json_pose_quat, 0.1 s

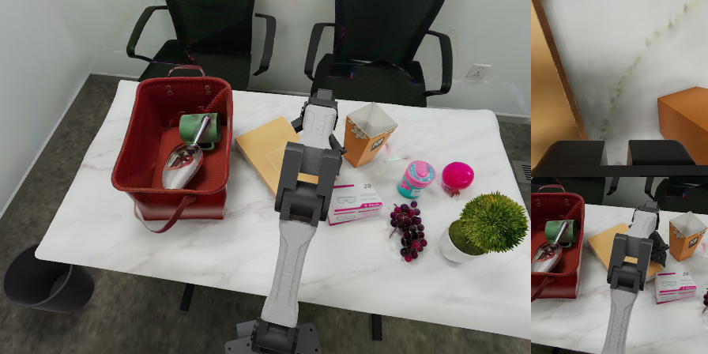R 393 -270 30, 3 -34 -94, 17 -92 34, 0. Camera -70 31 821, 52 -11 -84, -21 -98 0
{"arm": {"position": [0.393, -0.270, 0.030], "rotation": [0.174, 0.981, 0.089, -0.001], "gripper": 0.000}}

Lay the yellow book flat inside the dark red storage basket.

{"arm": {"position": [0.380, -0.233, 0.033], "rotation": [0.140, 0.990, 0.021, 0.010]}}
